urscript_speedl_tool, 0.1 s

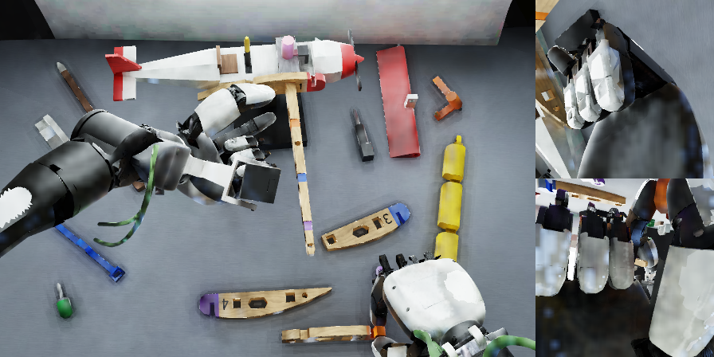R 134 721 143, -70 71 -4, 5 -1 -100, 10, tips 39 89 67, 40 55 72, 25 72 4, 40 72 -9, 54 69 -26. L -1 628 403, 39 -2 92, 2 100 2, 39, tips 29 -101 70, 31 -39 71, 17 -69 6, 31 -69 -8, 46 -70 -20. Camera 745, 0 90 44, 100 0 0

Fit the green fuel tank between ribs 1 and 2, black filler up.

speedl(in_tool([-0.088, -0.020, -0.063, 0.02, -0.01, -0.01]), a=5) # right
rq_move(255) # right
set_thumb([0.000, 0.000, 0.000]) # right
set_index([0.000, 0.000, 0.000]) # right
set_middle([0.000, 0.000, 0.000]) # right
set_ring([0.000, 0.000, 0.000]) # right
set_little([0.000, 0.000, 0.000]) # right
speedl(in_tool([-0.146, -0.099, -0.042, -0.03, -0.32, -0.05]), a=5) # left
rq_move(137) # left
set_thumb([0.000, 0.000, 0.000]) # left
set_index([0.000, 0.000, 0.000]) # left
set_middle([0.000, 0.000, 0.000]) # left
set_ring([0.000, 0.000, 0.000]) # left
set_little([0.000, 0.000, 0.000]) # left
